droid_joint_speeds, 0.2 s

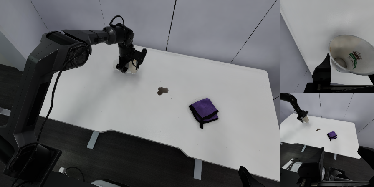R joints 3 -1 -25 7 68 -10, 97 -276 342, 77 14 -62, 21 -98 3, 100. L joints -16 143 -112 10 52 73, 502 179 94, 17 7 -98, -98 10 -16, 76. Camera 13 -22 685, 49 13 -86, 26 -97 0

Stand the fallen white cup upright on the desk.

[0.00, 0.00, 0.00, 0.00, 0.00, 0.00, 0.00, 0.12, -0.49, 1.14, 0.63, -1.19, -1.06, 0.27]
